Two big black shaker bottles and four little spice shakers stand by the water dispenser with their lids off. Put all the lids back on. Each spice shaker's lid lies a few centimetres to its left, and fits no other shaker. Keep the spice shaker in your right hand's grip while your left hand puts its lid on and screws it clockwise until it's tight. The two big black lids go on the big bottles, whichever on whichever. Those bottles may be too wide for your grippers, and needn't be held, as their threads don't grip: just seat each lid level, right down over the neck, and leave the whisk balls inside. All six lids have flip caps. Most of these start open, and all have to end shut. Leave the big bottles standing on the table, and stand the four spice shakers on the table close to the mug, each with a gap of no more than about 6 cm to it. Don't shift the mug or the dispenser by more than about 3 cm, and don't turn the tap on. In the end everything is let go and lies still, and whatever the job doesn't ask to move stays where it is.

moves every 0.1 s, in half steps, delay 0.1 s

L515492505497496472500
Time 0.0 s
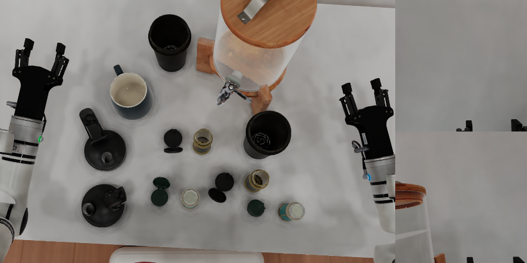C576 R587680319480489597596518522060e582643225 L436677337518485597597486480060e430641235

L529484511494492444500
L537488489478512490500e349444465
L522492467467536543500
L511492451469550573500e318366475
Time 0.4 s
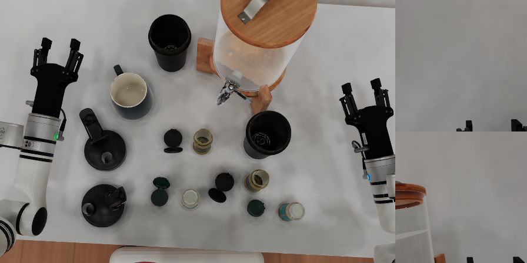C576 R587680319480489597596518522060e582643225 L445676336524496597594475476060e415633233

L510492447474558580500e362352493
L509496451486560576500
L514496457494564576500
L521492461502568575500
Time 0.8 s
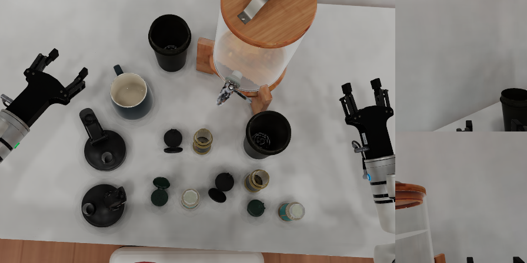C576 R587680319480489597596518522060e582643225 L450677324556531577576518437060e394607236

L522488465507572572500
L524492463513578569500e517398556
L528490464516582566500e523418545
L523502459522586565500
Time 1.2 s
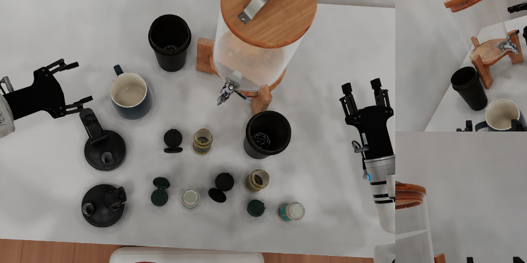C576 R587680319480489597596518522060e582643225 L456676315568558544517546413060e395586248

L522504457526592562500
L526506454525594556500
L528506454526598552500
L530510452527600546500
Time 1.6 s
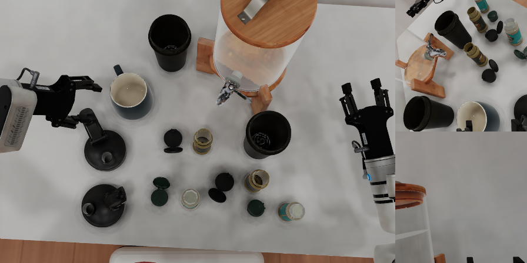C576 R587680319480489597596518522060e582643225 L461678305558581513442552437060e403576256

L531512449527602544500
L533514447526604540500
L533514447527606536500
L532516445524606532500
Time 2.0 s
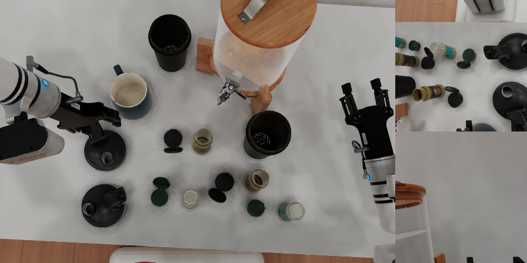C576 R587680319480489597596518522060e582643225 L467681294534594495406534506060e415571265

L532518445524608532500
L530520445524610530500
L532520445521612527500
L528518452516598521500
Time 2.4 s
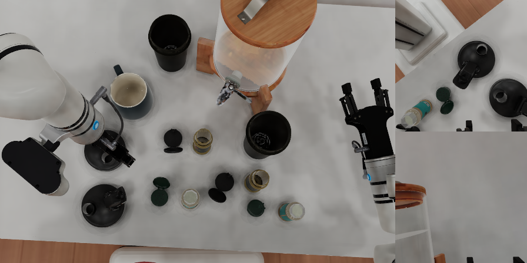C576 R587680319480489597596518522060e582643225 L472685283508600496435509575060e428568270

L524516457513584516500
L514510475508546509500e524514510
L504504491503514504500e503512504
L496502499
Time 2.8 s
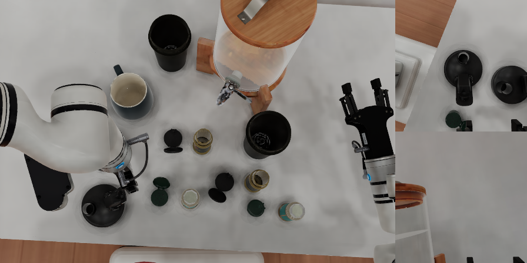C576 R587680319480489597596518522060e582643225 L476687278500600501466500594060e436570273

hold
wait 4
L502528498
L504556497
L501568496e496572509
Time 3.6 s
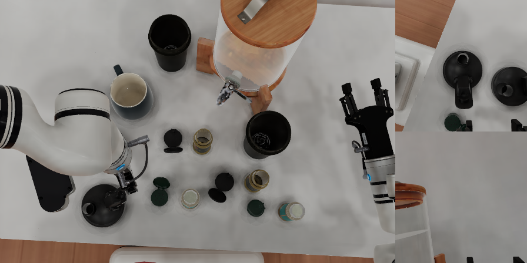C576 R587680319480489597596518522060e582643225 L475693278500600501466499594060e436574274

L501568496e487580505
L477532488
L464494482
L446480484
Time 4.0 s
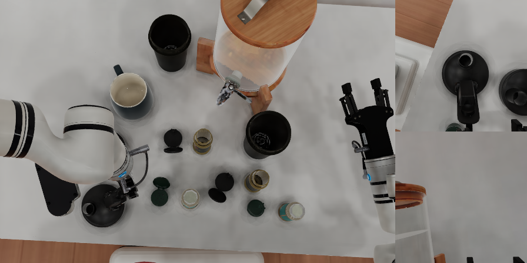C576 R587680319480489597596518522060e582643225 L473699276500600500466500594060e431583273

L432484482e418502473
L427498481e410520466
L420512476
L437524479
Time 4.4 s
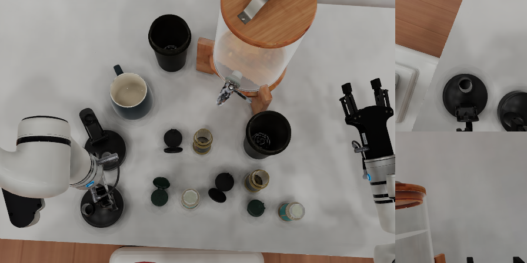C576 R587680319480489597596518522060e582643225 L459698271500600500466500594060e419584269

L453532486
L476538492e463552474
L491540498e473564477
L497534493
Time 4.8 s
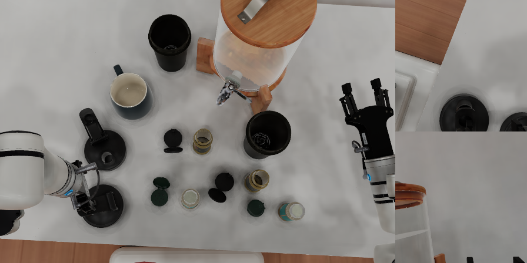C576 R587680319480489597596518522060e582643225 L453705270500600501466499594060e411589264

L499522494
L502498500500500492500e466518472
L502482500505500483500e442510452
L505476481511498463500
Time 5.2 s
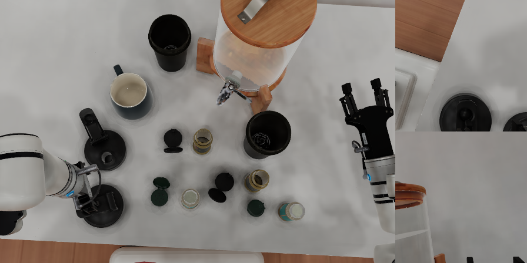C576 R587680319480489597596518522060e582643225 L455706270504600502467500594060e406594259

L514474469520498445500
L513484463523494437500e401488342
L511494463521494437500e446476398
L498502478509490464500
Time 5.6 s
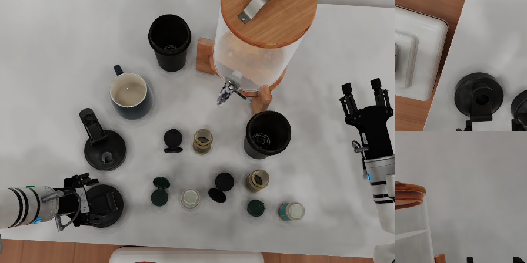C576 R587680319480489597596518522060e582643225 L461702263543589513470500595060e390592238

L491494516506490489500
L499496514
L497500507e497504493
L496500503
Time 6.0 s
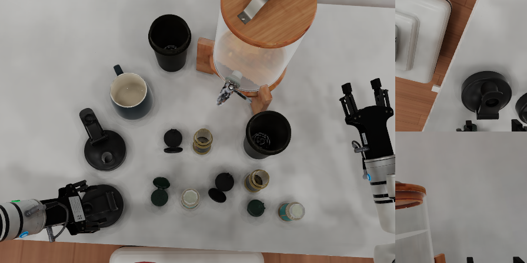C576 R587680319480489597596518522060e582643225 L460701263552584518467500594060e388589235

L495504497
hold
L501498504
hold
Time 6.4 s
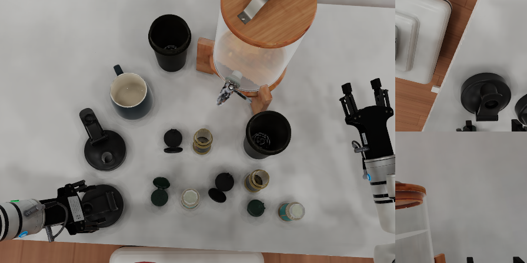C576 R587680319480489597596518522060e582643225 L460701263551584518466500594060e388589234

hold
hold
hold
hold
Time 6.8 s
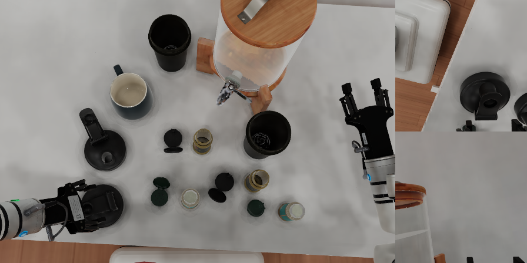C576 R587680319480489597596518522060e582643225 L460701263551584518466500594060e388591233

L511516504500500500491
L520534508502500500491
L523544504500502500494
L522542500
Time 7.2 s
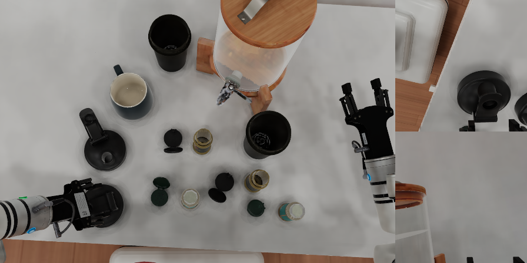C576 R587680319480489597596518522060e582643225 L463707264551584518467500594052e388597232

L519528505e507548484
L513518504e504540479
L505514493
L501506496
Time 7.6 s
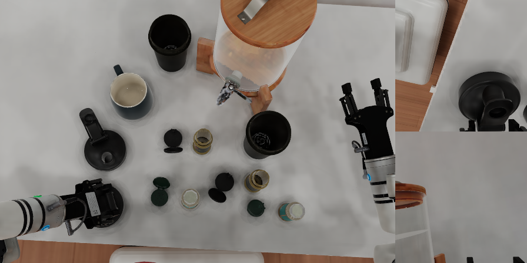C576 R587680319480489597596518522060e582643225 L466711264552584518467500594052e389604230

hold
hold
hold
hold
L498500502500500500460
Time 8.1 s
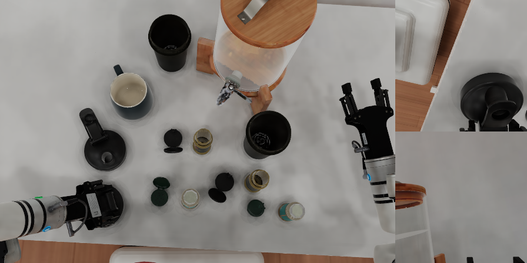C576 R587680319480489597596518522060e582643225 L465711264551584518467500594052e389605230

L498500502500500500460
L498500502500500500460
L498500500500500500463
L498500500500500500463
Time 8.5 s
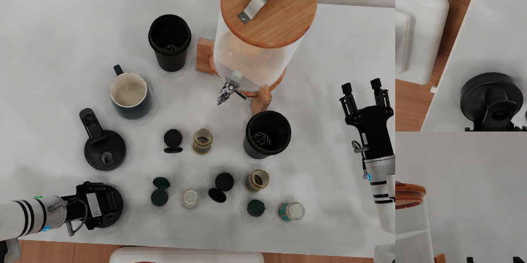C576 R587680319480489597596518522060e582643225 L465711265552584518467500594038e389605230

L500500500500500500462
L500496502
L500490500
L502456502500494500490
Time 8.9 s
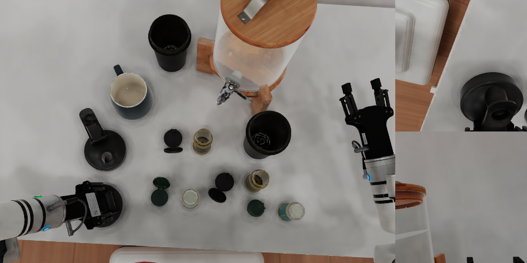C576 R587680319480489597596518522060e582643225 L465710265551584518467500594038e389604229

L502426502500488500490
L511432535500482502490
L519448568498476502490
L538454593502476500490
